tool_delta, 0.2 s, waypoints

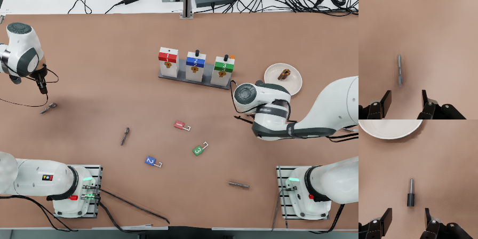R 320 950 362, 34 92 20, 50 0 -87, 54. L -663 902 466, -34 92 -17, -44 0 90, 52. Camera 1043, -2 95 32, 100 2 0

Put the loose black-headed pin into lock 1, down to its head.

R501502500500501500501 L501475545505488488499
